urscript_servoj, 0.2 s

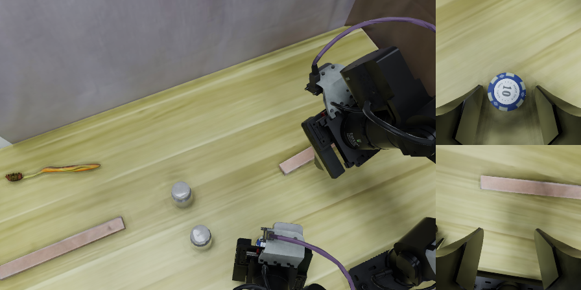R joints 13 59 45 -47 1 0, 218 -212 122, 47 10 -88, 21 -98 1, 64. L joints -87 95 26 27 -47 -34, 127 -51 19, 75 -46 -46, -52 -85 0, 66. Camera 56 80 702, 40 -18 -90, -41 -91 0
servoj([0.2221, 1.0307, 0.7914, -0.8279, 0.0115, 0.0030]) # right
rq_move(67) # right
servoj([-1.5141, 1.6586, 0.4507, 0.4641, -0.8160, -0.5938]) # left
rq_move(62) # left

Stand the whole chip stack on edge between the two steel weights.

rq_move(68) # right
servoj([-1.5101, 1.6550, 0.4528, 0.4395, -0.7984, -0.5865]) # left
rq_move(74) # left
